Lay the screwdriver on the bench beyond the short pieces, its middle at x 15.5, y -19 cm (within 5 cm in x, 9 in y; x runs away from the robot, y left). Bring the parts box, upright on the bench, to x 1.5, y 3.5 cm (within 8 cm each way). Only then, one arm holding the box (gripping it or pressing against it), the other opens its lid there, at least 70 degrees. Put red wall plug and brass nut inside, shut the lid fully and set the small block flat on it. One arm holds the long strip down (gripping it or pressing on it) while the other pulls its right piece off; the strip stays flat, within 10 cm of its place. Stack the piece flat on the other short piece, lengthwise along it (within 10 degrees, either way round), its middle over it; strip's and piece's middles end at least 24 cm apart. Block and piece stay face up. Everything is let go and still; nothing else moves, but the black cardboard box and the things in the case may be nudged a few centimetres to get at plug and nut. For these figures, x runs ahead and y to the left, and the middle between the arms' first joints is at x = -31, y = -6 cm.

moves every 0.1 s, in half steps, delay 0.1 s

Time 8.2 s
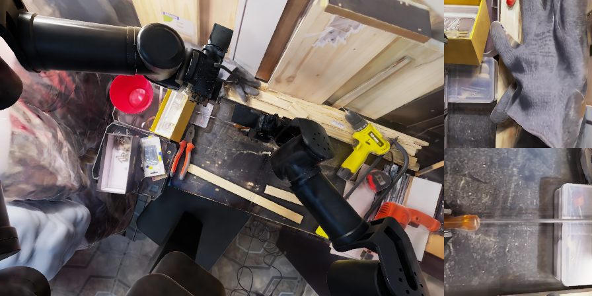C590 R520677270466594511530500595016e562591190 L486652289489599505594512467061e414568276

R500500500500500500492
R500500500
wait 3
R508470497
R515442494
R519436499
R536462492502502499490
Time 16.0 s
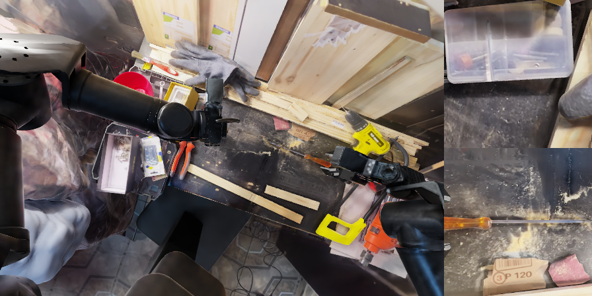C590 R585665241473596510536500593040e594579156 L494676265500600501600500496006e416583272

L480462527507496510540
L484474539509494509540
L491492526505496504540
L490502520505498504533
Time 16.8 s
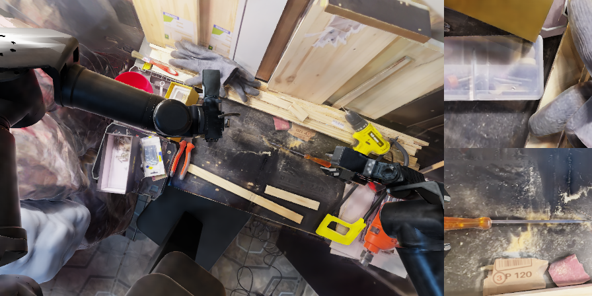C590 R585665241473596510536500593040e594579156 L489671272492599507600508500082e415581272

L492504513502498503500
L494502509
L498500504e507490507
Le506490505
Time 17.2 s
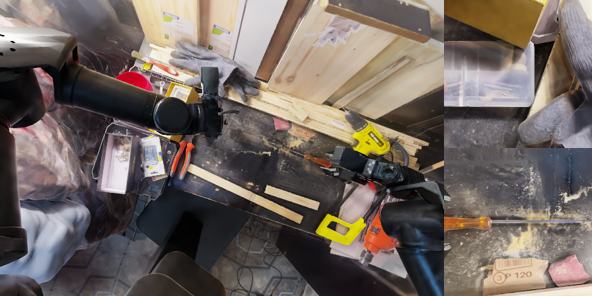C590 R585665241473596510536500593040e594579156 L488672274490599508600509501082e416580272

hold
hold
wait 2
L498516501
L496532505502498499500
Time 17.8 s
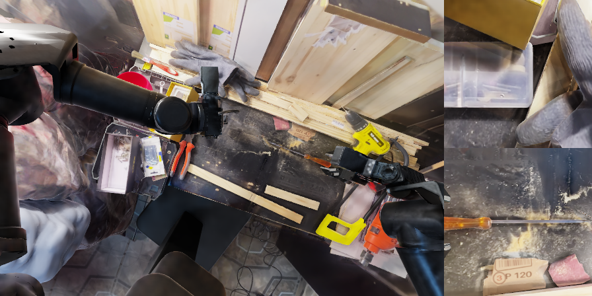C590 R585665241473596510536500593040e594579156 L488672274491599508600509501082e416580273

L494534505
L494530499
L504516499500492500500
L510506497500486497500
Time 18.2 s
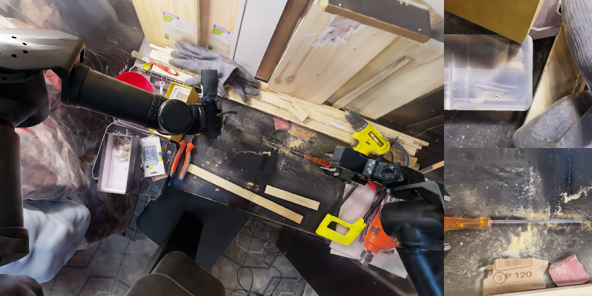C590 R585665241473596510536500593040e594579156 L488678274491599509600509503082e417582272

L516500498499486496500
L516500496498486494500
L513500498499490496500
L500498497501496494500
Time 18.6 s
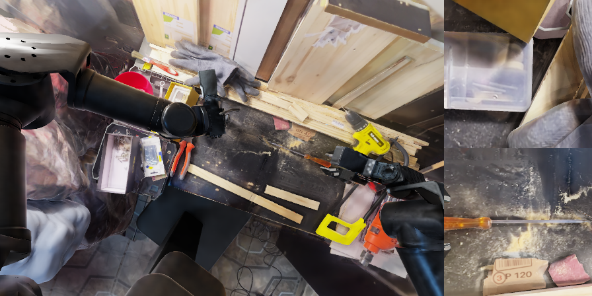C590 R585665241473596510536500593040e594579156 L490678274493599508599506513082e418583272

L494496499501500492500
L493502500500500493500
L498508501501500494500
L500506500
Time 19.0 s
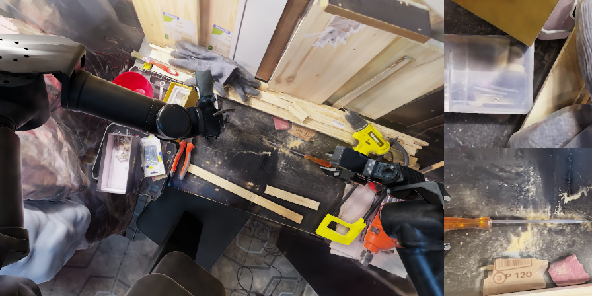C590 R585665241473596510536500593040e594579156 L490678274498600508599501513082e416583271

hold
L498500501502500499476
L497500500502500499476
L498502497500500500484
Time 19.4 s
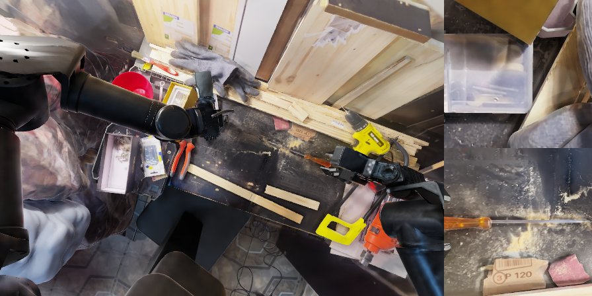C590 R585665241473596510536500593040e594579156 L490679274499600509599500513072e416583271

L499502498500500500490
L499502498500500500490
L499502498500500500490
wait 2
L516496481500508500490
L534492461500514500490
L540492456497526500490
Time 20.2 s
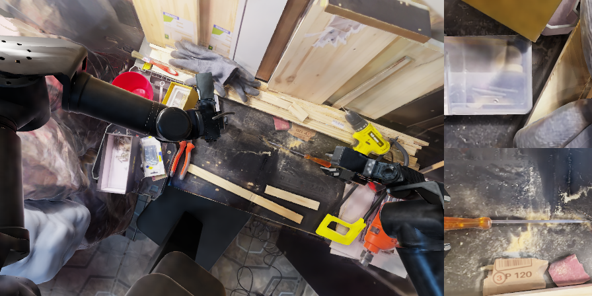C590 R585665241473596510536500593040e594579156 L492679271499600510599500510069e417584271

L538492468499534498490
L535492480502536499490
L534494478502536499490
L533494481502536499490
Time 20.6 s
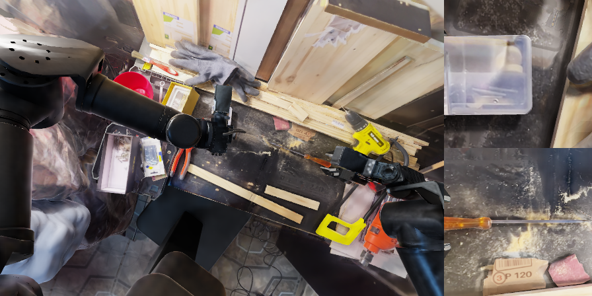C590 R585665241473596510536500593040e594579156 L499678263502600508599500486069e422584272

L535494480502536499490
L535492480503534500490e531506502
L535494477502536499490e533506501
L537494476500536497490
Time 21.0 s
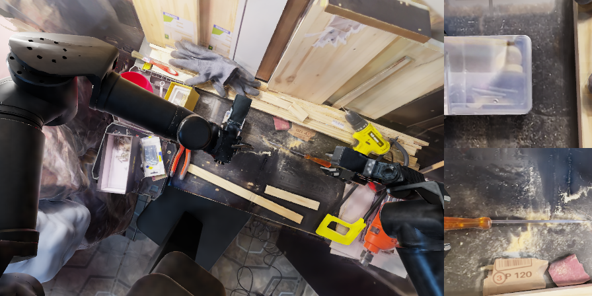C590 R585665241473596510536500593040e594579156 L505677258503600508591500460069e429584273

L536494479502534499490
R470502499498506504495 L528504487502526499490
R441506500499510508495 L520514493502516499490
R422508502499510513490 L508510501501506502517
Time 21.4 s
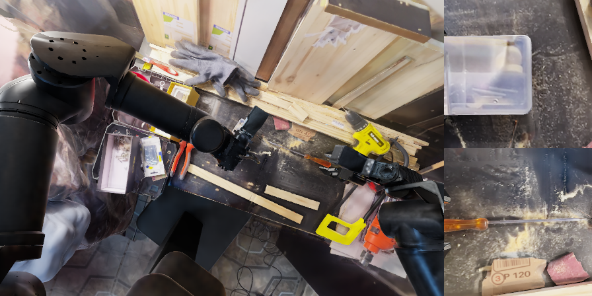C590 R582665241472595511540501592037e594580156 L511678253506600507581499441069e435585274

R420508501498510514493 L506502501500502500517
R421506503499510513490 L502498503502500499513
R421506503499508513493 L502498503
R421508500498508511490 L500498500513500491500
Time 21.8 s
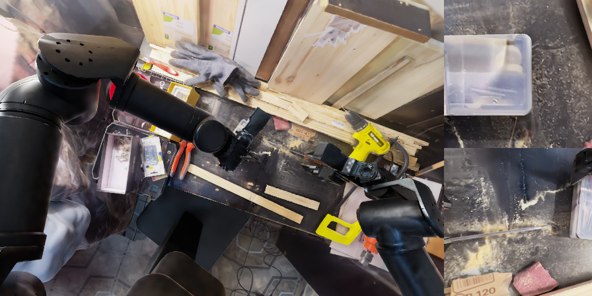C590 R567666241465593513547506588026e592583156 L511679253506600507580499439085e436585273

R422508502498510511493 L497498500524500482500
R420506501499510513489 L489500485525502480500
R420506501499510513492 L489500485526502479500e460530479
R420508501499510513492 L488502484525500480500e464534477
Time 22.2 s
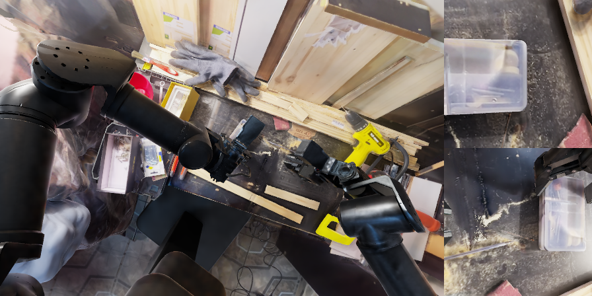C590 R552667242459590515554511584014e589588157 L512678254519595525579500439085e431588272

R420508501499510513500 L490502483525498480500
R450504499499504508500 L491502487515500489500
R457508502499502508494e480528502 L489504485510500493500
R456512507499506506495e475532503 L499496498517500486500
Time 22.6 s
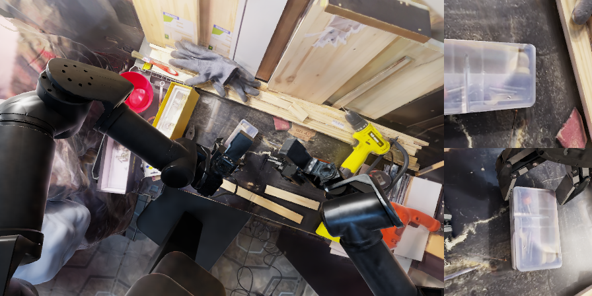C590 R541668242454587517558515580003e586593158 L510678252530587540579500439085e426593268

R448514503497506507500 L492502489515500487500
R467508502 L491504491508500494500
R480510507 L496504495
R484514509
